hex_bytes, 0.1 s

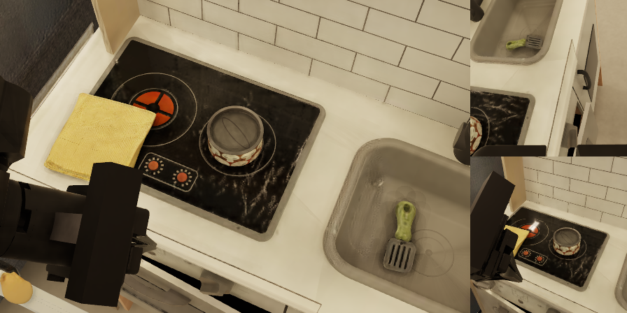R -86 524 187, 75 65 7, -16 29 -94, 0. Camera 675, 0 88 47, 100 0 0

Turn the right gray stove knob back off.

80080080080080080072E
